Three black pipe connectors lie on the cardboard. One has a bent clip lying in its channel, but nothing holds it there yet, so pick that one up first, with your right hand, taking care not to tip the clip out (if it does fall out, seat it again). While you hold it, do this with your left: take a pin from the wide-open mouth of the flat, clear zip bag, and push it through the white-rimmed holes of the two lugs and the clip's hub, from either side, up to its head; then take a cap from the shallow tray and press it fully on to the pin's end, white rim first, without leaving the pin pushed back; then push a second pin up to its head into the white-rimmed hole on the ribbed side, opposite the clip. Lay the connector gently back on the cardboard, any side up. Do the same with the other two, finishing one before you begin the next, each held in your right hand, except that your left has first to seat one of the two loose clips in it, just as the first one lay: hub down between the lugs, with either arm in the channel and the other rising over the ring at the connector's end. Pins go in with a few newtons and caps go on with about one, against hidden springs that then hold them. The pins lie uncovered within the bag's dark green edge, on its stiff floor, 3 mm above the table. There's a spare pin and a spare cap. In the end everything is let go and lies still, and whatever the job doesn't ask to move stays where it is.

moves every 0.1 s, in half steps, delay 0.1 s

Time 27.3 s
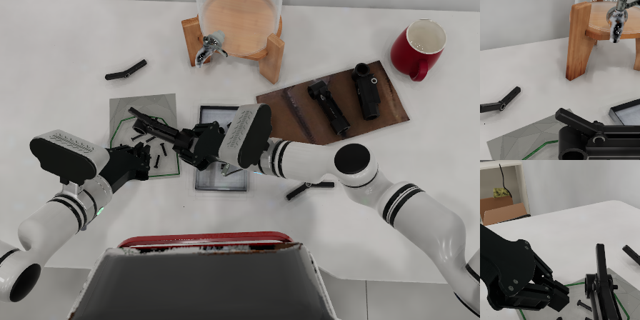C573 R471685316421552532542507591030e566616252 L455684312532567567591496460007e406615210

R557460520519514505490 L573500487487510508500
R550464517515512503490 L567500486489508508500
R539474515513510502490 L567498488489508508500
R530480511511508502490 L570502485487510508500
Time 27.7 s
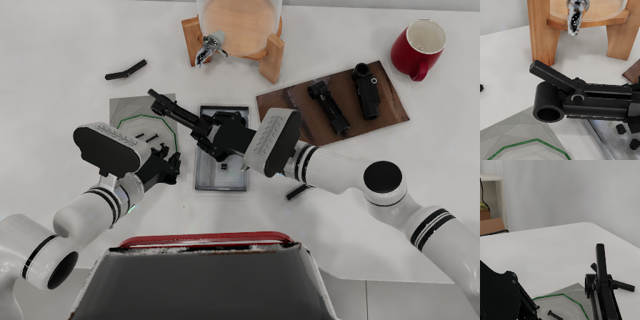C573 R480677320423545545549498587030e573617243 L468684309532575559589498454016e415620214

R524486508507506503490 L567498490491510508500e526510552
R511492504537484481490 L552498493493506507500e511504551
R502496502567464457490 L538500495493508507500
R500500498574460450490 L524500498496504503500
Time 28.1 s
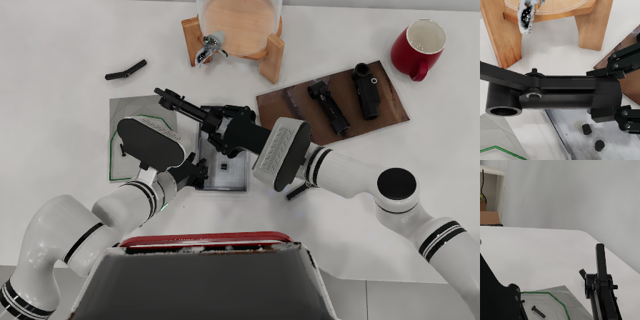C573 R484674321424541550546479587030e574619238 L479685306530581551587499450016e420623224

R500500500578460449490 L510500500
R500500500576458450490 Le474492527
R500500500574460450490e500500500 Le467488532
R516484507550482473490 L496500503
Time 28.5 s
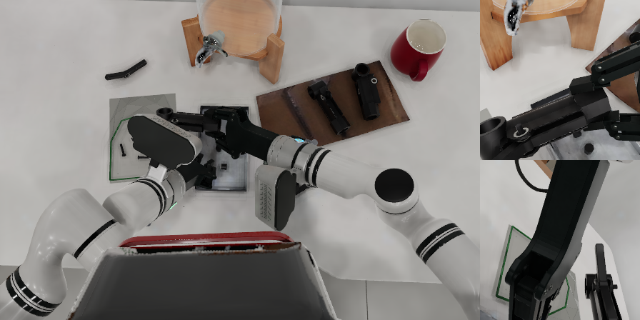C573 R484674321424542550500424565030e573619236 L483685306530582549586498450016e420622228

R530472511522502496490
R541468515513510506490
R541470513513510506490 Le480490524
R533474512511510504490 Le477488529
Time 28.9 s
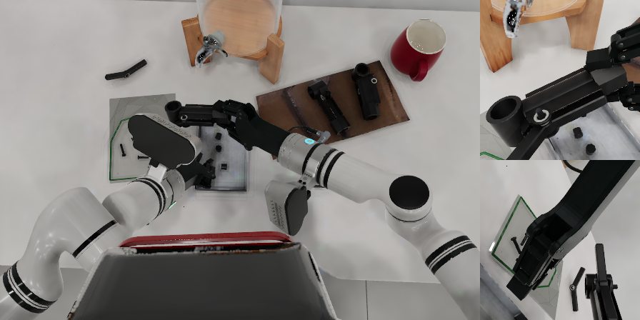C573 R490668323426535557488409540030e573620231 L483685306530582549586499449016e418621231

R524476510509508504490 L496500503
R519480507507506505490
R513488504503504504490e511496494
R511490504502504502490e514496498 Le487492519
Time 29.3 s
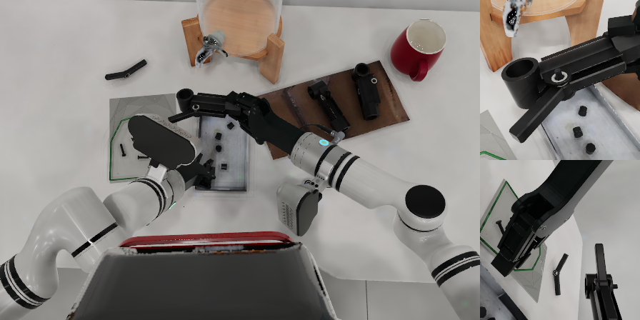C573 R495664325428530562492407535030e573621226 L482685306530582549586499449016e415620234

R511492504504502501490 Le484490521
R511490504504502501490 L496500503
R513492504504504501490
R513490504504504501490
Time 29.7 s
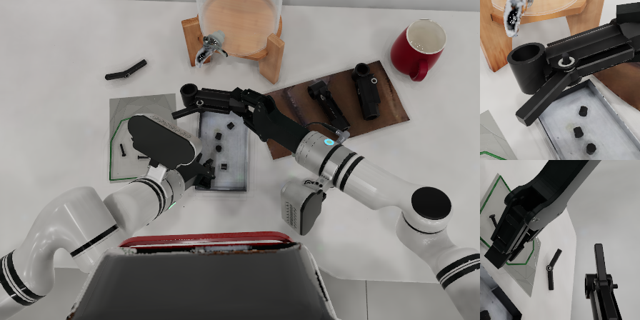C573 R496662326429528564492406532030e574620226 L482685306530582549586500449016e413619236

R511492504e508498497
R504494501 Le492494514
Le492494514
hold
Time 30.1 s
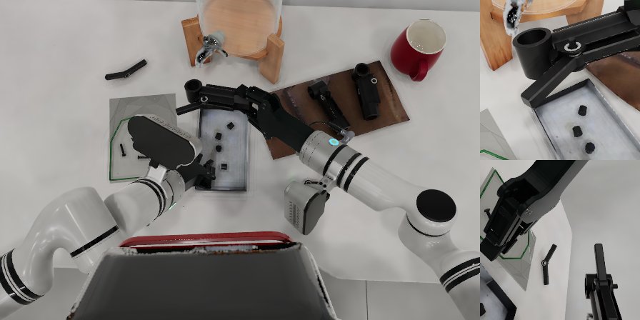C573 R498661327429527566493405531030e574620225 L482685306530582549586499449016e413618237

hold
hold
L508510513500496502500
L515520526500490502500
L527522536502488498500
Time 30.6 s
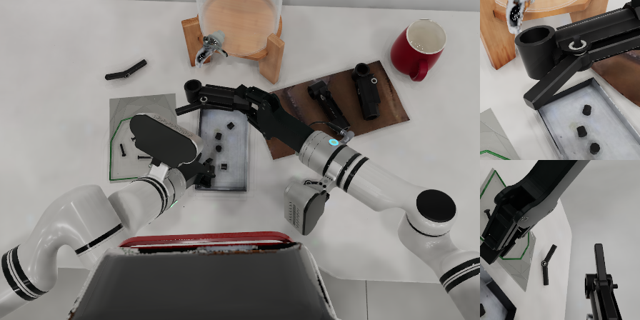C573 R498661326429526566493405531030e574620225 L482687307528582550587500451016e414619239

L529522535502488498500
L524518530500488500500e532500533
L520508519500494498500e515492536
L515506516502498500500
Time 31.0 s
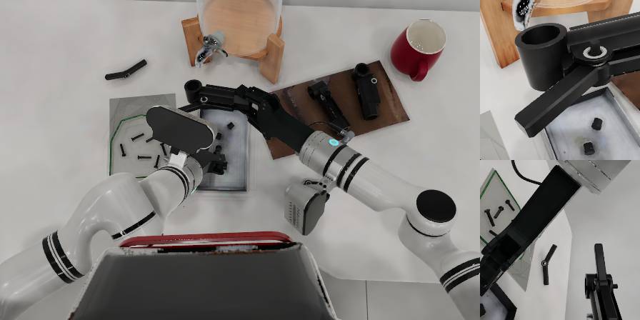C573 R498661326429526566493405531030e574620225 L486692314524582552591500459016e422620243

L508514513
L512512512500496500500e511494525
L512508512e507490529
L506502509
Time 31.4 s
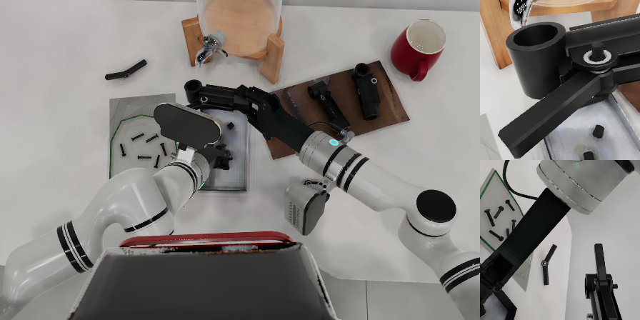C573 R498661326429526566493405531030e574620225 L488694316522582552592499461016e424619246

L501506504502498502500
L502512502
L506510499e496488523
L504506499e491484530
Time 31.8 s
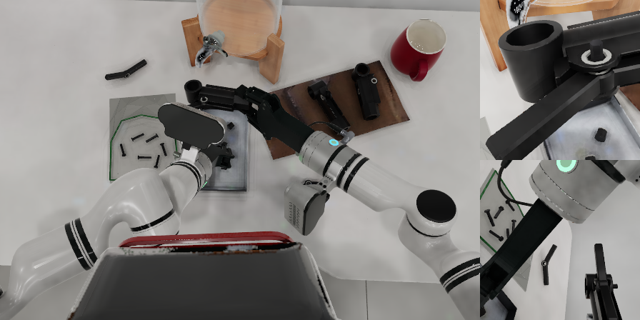C573 R498661326429526566493405531030e574620225 L489696317521582553593500463016e425618248

L497504507
L499504504
hold
L502500500500500498483
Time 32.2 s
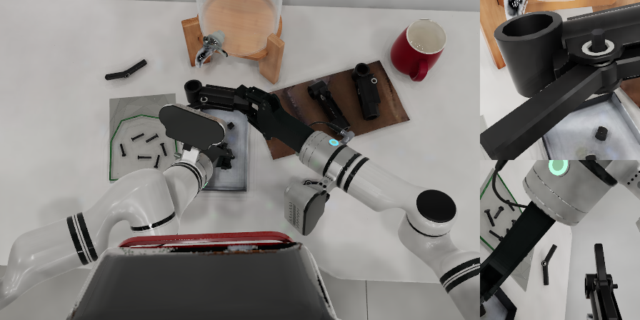C573 R498661326429526566493405531030e574620225 L488697317521582554593501462017e424617252

L502500500500500498483
L500500498498500500491
L500500498498500500491
L500500500500500500491
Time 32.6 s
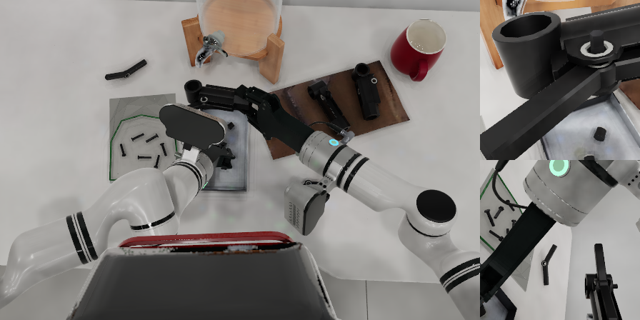C573 R498661326429526566493405531030e574620225 L489697317522582553592500462010e424617252

hold
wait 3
L500488498
L500474498
L499452494496498499491
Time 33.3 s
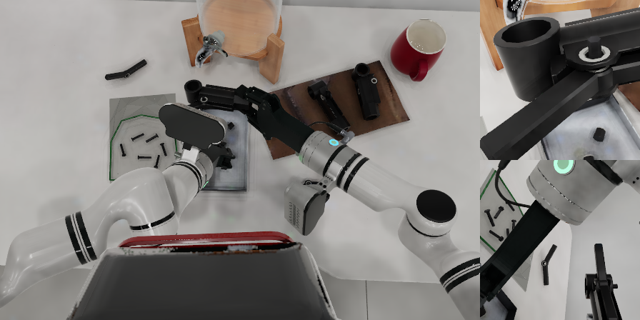C573 R498661326429526566493405531030e574620225 L489695317522582553592500462010e423616252

L497434492494498499491
L499450496e487478531
R500522502 L497452492496498501491e490478532
R500544502 L494440487492498501491
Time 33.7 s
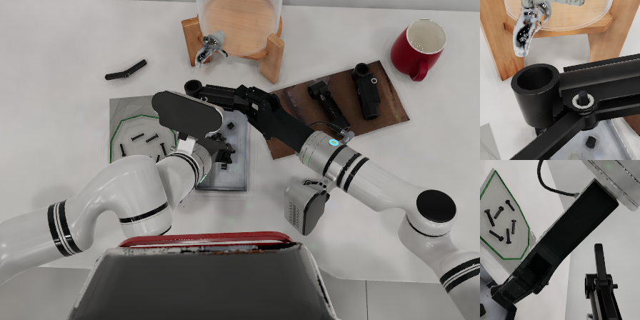C573 R498662326429527566493405531030e574620225 L488685315522583551593498463010e421613256

R498552502 L498426488492496499491
R496552503 L495428493488496500491
R496556503 L497428496486496499491
R496536503e486502525 L498450500492498499491
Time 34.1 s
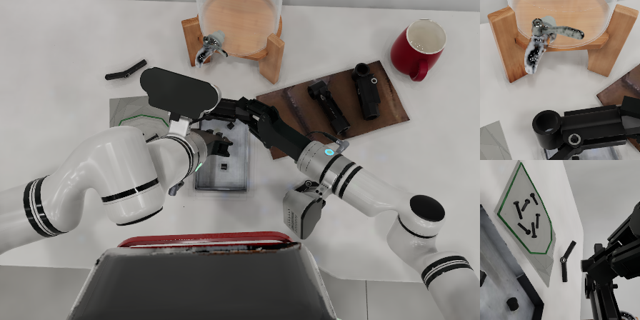C573 R499673326429527566492405530030e567622227 L487671313520587544594495467010e421609263

R494510503e505498515 L497470519490498500491
L495476538486496499491
L493488554487494498491
L497506549487496498491
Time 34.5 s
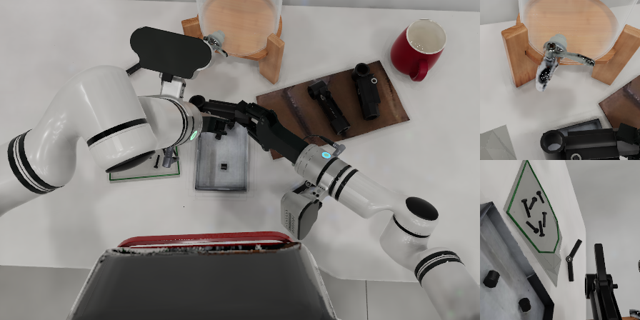C573 R498676326429526566494405531030e566622229 L486665319520591537595491470010e423603269

L498510543490496500491
L500506535494496499491
L502502524
Re516496507 L501504518496500499491
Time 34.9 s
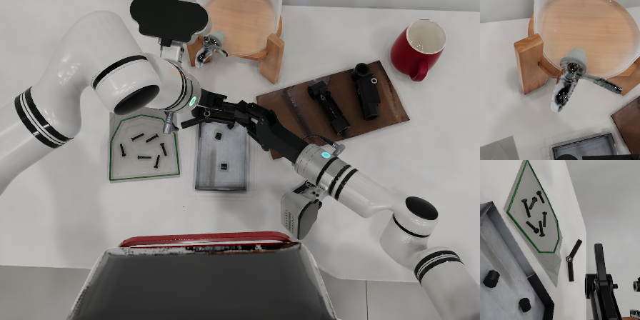C573 R498676327429526566494405531030e566622230 L485667327519593532596489473010e425600273

Re518494507 L501504518
L501502516498498498491
L502502514
L502502514498500498491
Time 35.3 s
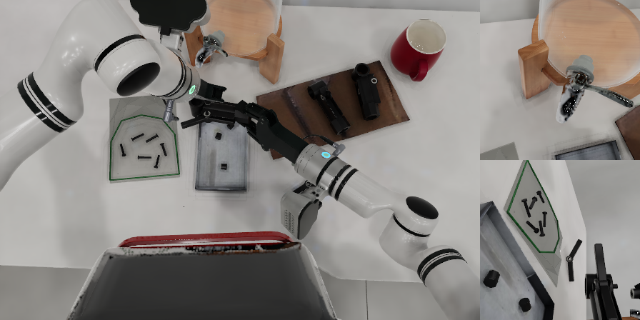C573 R498676327429526566494405531030e568622230 L485668330519593530596488474010e427598274

L502502514496500499491
L504502509
L503500506
L504498499
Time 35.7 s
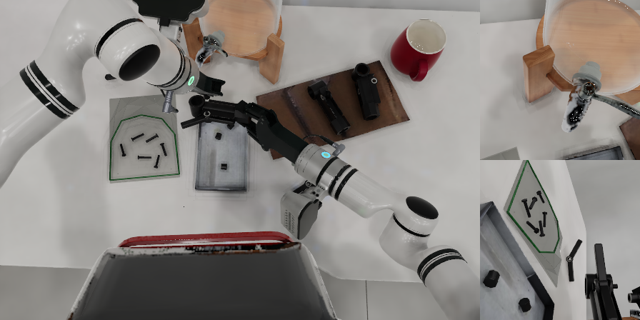C573 R498676327429526566493405531030e568622231 L485669333519594529596488475010e428597276

L504498499
L504498499
L504498499
L504500499
L504500499
hold
L504498497
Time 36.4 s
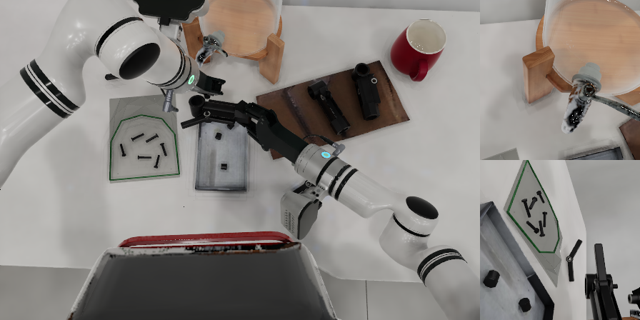C573 R498676327429526566493405531030e568622231 L485669333519594529596488475010e428597276

L504500497
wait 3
L501500492
L498500486
L493502483500498500491
L491502485
L491504485
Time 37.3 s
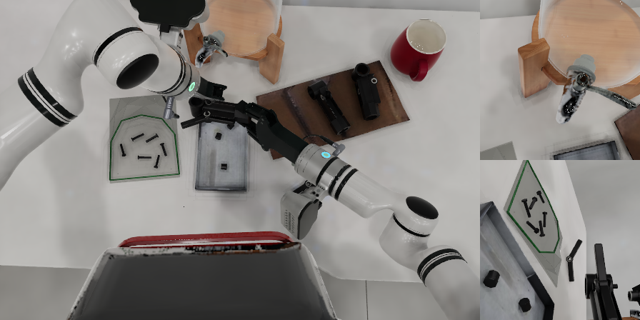C573 R498676327429526566493405531030e568622231 L485669330520594529596487475010e427598275

L492502491
L493506495
L493508495
L495508495
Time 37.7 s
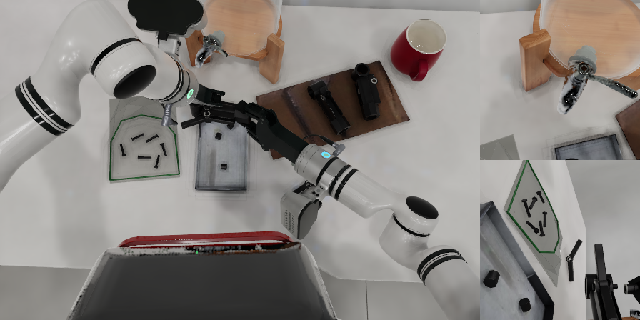C573 R498676327429526566493405531030e568622231 L484670328520594529596487476010e426599273

L499506496
L500502500
hold
hold
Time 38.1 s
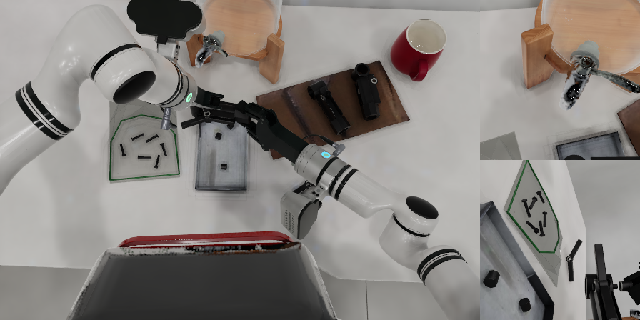C573 R498676327429526566493405531030e568622231 L484670327520594529596487476010e425600273

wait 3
L500502500
L500504500500500498491
L498506498
L497508496
L499506496
L500508498
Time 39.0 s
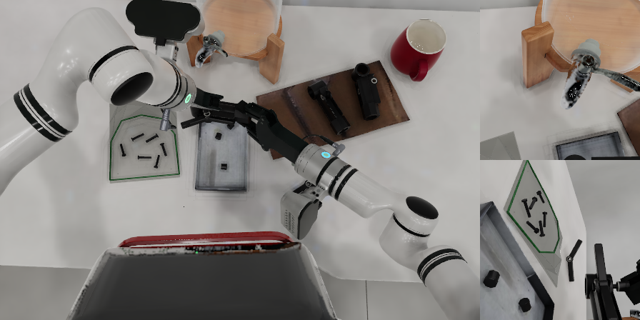C573 R498676327429526566493405531030e568622231 L484671327521593529596486476010e425600272

L502508498
L501508496
L499508496
L499506496e495494505
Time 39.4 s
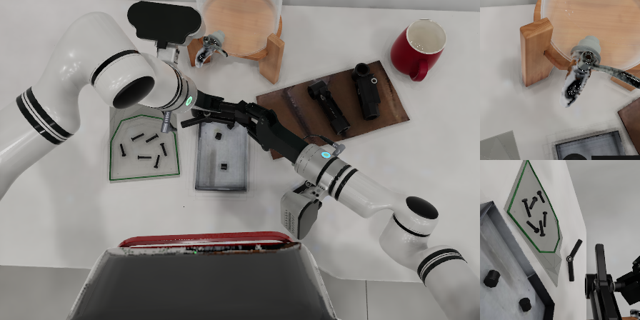C573 R498676327429527566493405531030e568622231 L484672327521593529596486476010e425601272

L499504496e495492505
hold
hold
hold
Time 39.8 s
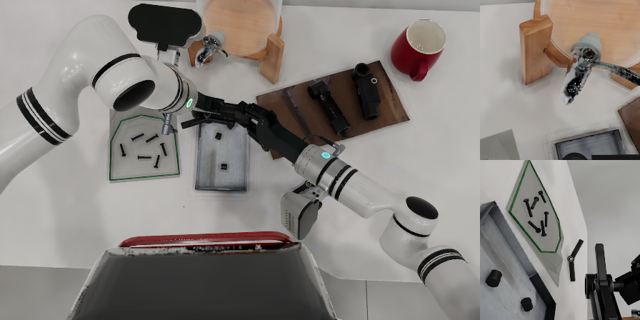C573 R498676326429527566493405531030e568622231 L484673326521593529596486476010e424600272

hold
hold
L498500500500500500514
L498500500500500500512
L500500500500500500509
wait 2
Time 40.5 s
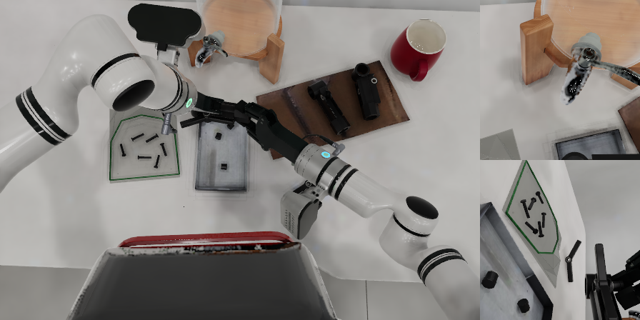C573 R498676327429526566494405531030e568622231 L484673326521593529596486476020e424600273

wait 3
L499488504
L497474509
L497452519
L496436523
R500504500491504508490 L500444522495490493525
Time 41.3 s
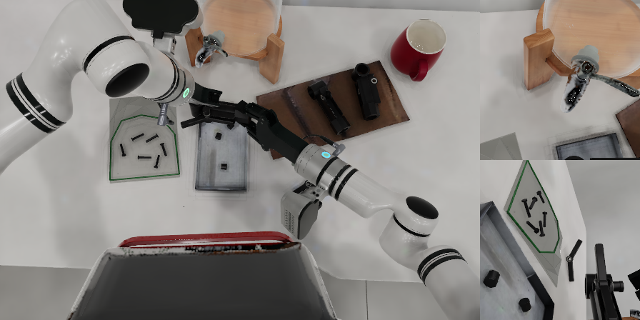C573 R498676327429526566493405531030e568622231 L484667328521594528596486476020e424597274

R500508500482508515490 L503458518487480484525
R496508499479510520490 L501482506483474483516
R491508497477508520490 L502494502483472483500
R491508496475508521490e512496512 L501502494483470483500
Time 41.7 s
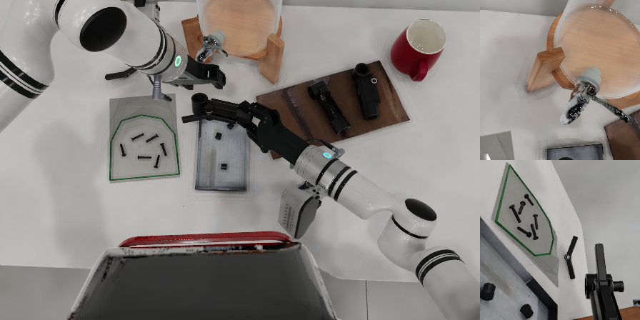C573 R499678327431527567506410543030e568622231 L484660331527593523596474492045e424594277

R493506497477508520490e514494512 L503504491483468485500
R497508496475508521490 L500506488483466487500
R495508497475508521490 L498504486485466486500
R493508497477508518490 L495504485488466490500
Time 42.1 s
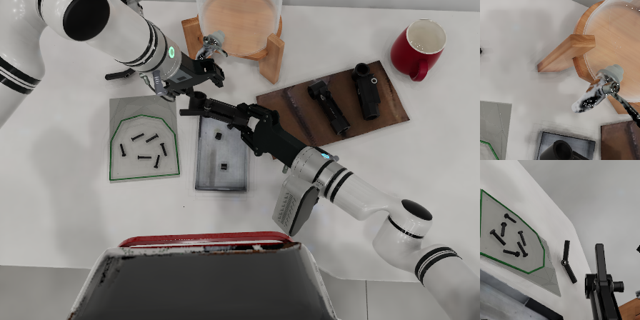C573 R497679326431528566521420556030e569621233 L484660330531593520593466516045e424595276

R493508497477508518490 L494504487488466492500
R493506495477508520490 L496504487489466494500
R493506495477508520490 L492504489491464496500e509524484
R491504494475508519490 L494504491493464497500e511524484
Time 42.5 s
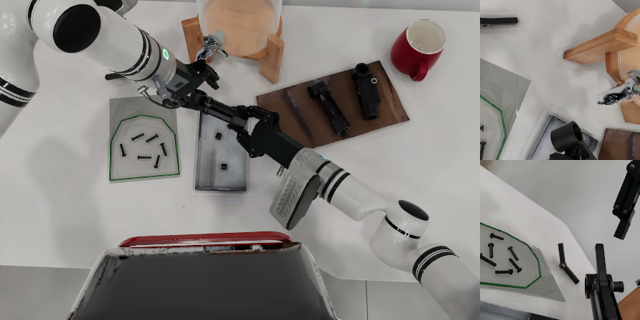C573 R497681326431530566537437568030e569621234 L483660327532593520581462545045e423599273

R489502494477508518490 L494506491494462499500
R493502495477508520490 L497506494496464501500
R493504495475510521490 L497506496496464503500
R491500496482506515490 L503524506497472505500
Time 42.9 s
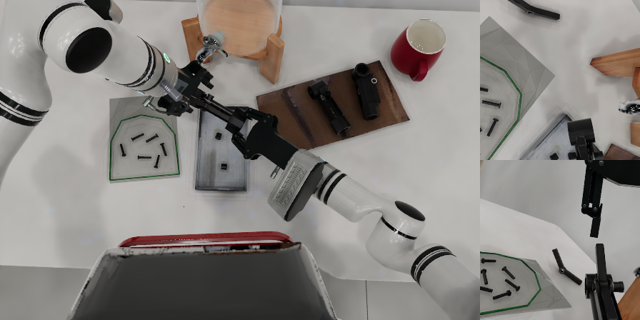C573 R495682325431531565551456575030e570621234 L481661326526593525564464568045e426602271

R493500495488504510490 L508538513501482504500
R497502496493502505490 L510532508500490502500
L509526504e499496504
L507526507e493492505
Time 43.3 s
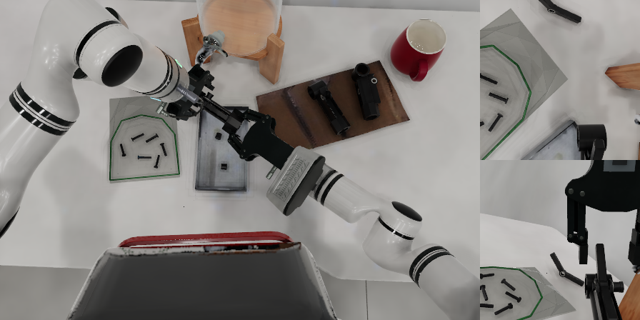C573 R494682325431532565555466576030e570621234 L482667327520594527556466576045e430604270

L504520509
L502516510
L505514505
L505510503
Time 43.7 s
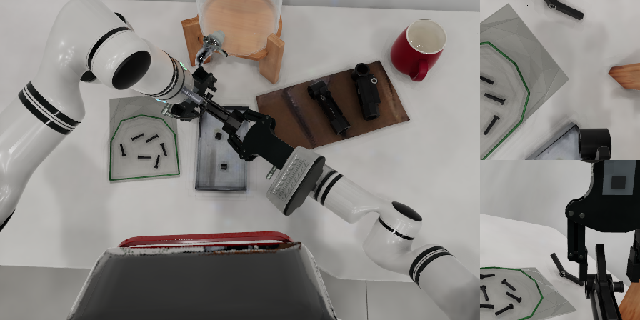C573 R494682325430532565555466576030e570621234 L483671329520594527556466576045e429603271

L505512503e493492505
L505514503e491490508
L501512506
L499506506
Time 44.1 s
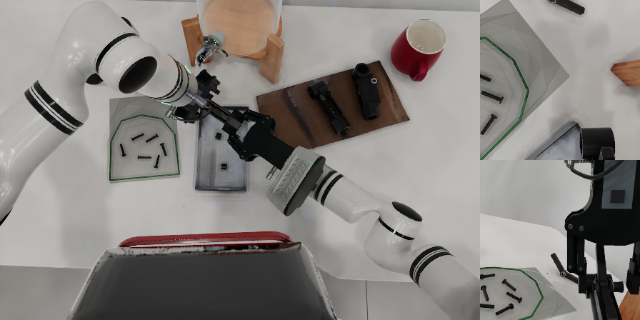C573 R494682324430532565555466576030e570621234 L484674329520594527556466576045e429602272

L500502502500500500480
L502500502500500500480
L502500502500500500488
hold
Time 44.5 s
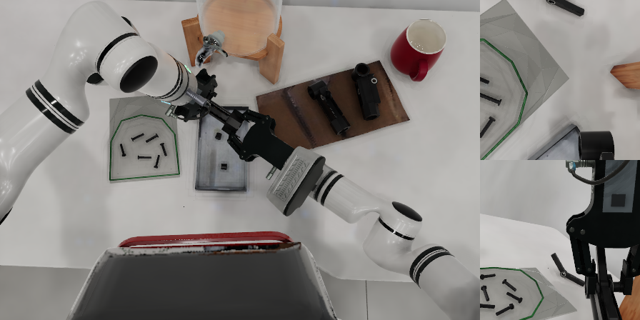C573 R494682324430531564555466576030e570621234 L484674330520594527556466576030e429602272

hold
hold
L500500500500500498506
L500500500
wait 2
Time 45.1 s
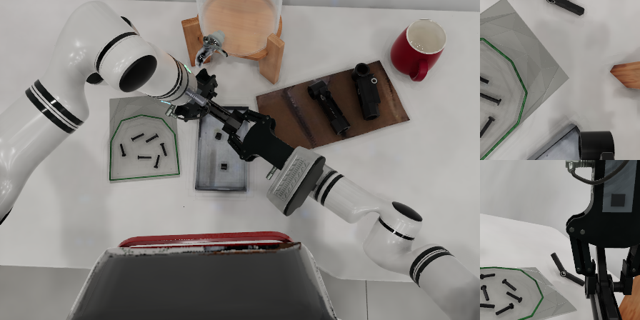C573 R494682324430532565555466576030e570621234 L484675330521594527556466576030e429602272

hold
L500500500500500500514
L500500500500500500512
L500500500500500500508
hold
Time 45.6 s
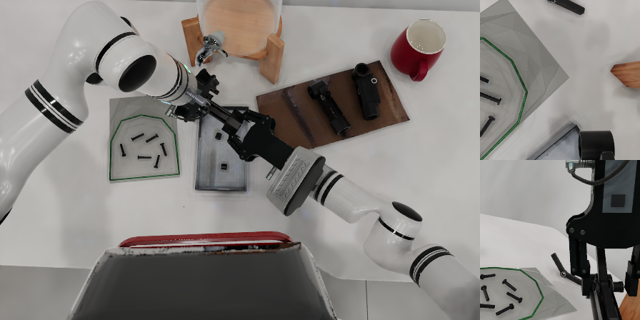C573 R494682324430532564555466576030e570621234 L484675330521594527556466576041e429602272

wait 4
L497488496
L495474493
L483468487500502502500
L472470481499506504500
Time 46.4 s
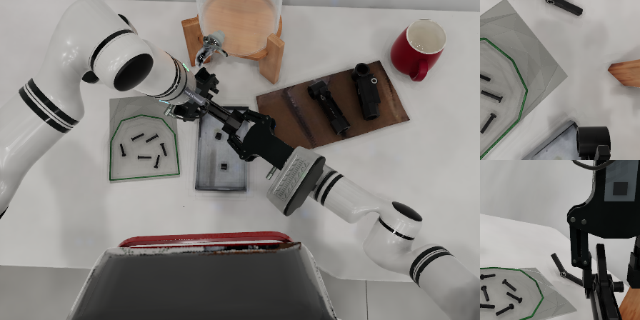C573 R494682324430531564555466576030e570621234 L484672329521594527556466576041e428602272

L455494474496514509472
L441514468492520514472
L451518474494514511482
R499498496492500501490 L455520478496516509500
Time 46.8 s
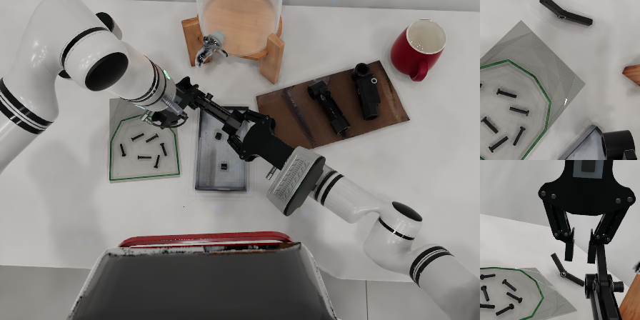C573 R494682324430531564555466576030e570621234 L475670323517596522566472570015e422601271

R497496492487500504490 L448528471494522511500
R496496491486498502490 L442528470492520514500
R494496489480496504490 L442528470492520514500
R492492487477496506490 L441530468492522514500
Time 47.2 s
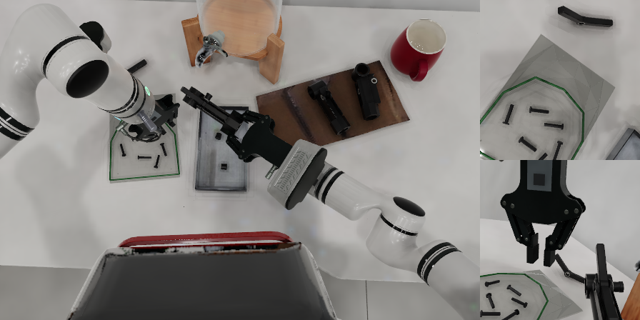C573 R493681323429536561556476579030e574619236 L465675318512598516578481559014e417601269

R492492487479496506490 L444528470492520514500
R494492487477496506490 L444528470492520514500
R494492487475496507490 L439530468492522514500
R494492487478496504490e522476533 L442530470494520513500
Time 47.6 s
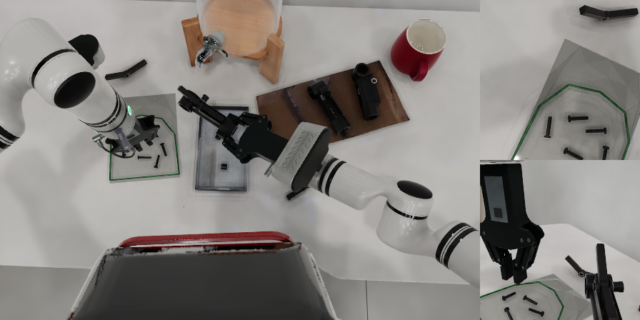C573 R491679321426541553556494583030e581614242 L454681311505599509589492545014e412600268

R491490483472494505490e519470539 L451524474494516511500
R489488482469492508490 L455522478496516509500
R489486484469492508490 L471512487497508507500
R489488482465494508490 L489504496
